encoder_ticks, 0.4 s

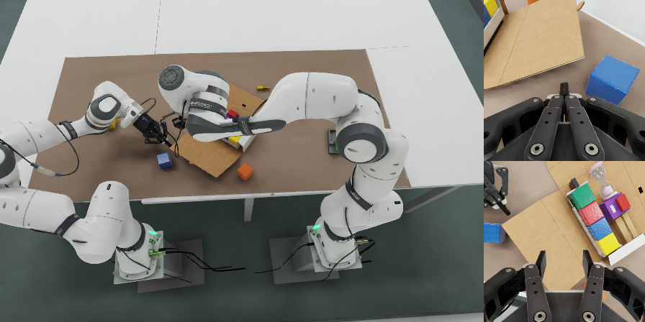R joints 1 20 69 -96 -34 103 56, 340 124 239, 25 -3 -97, 37 -92 12, 50. L joints 78 65 -80 -133 15 109 106, 369 273 40, -50 -67 -55, -81 59 0, 1. Camera -234 -6 1111, 43 -3 -90, -5 -100 1
2059,2277,2833,953,1658,3223,2687,50,2939,2783,1136,538,2218,3293,3250,1

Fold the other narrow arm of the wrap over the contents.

1917,2270,2896,867,1570,3455,2364,50,2936,2796,1139,544,2226,3293,3248,0
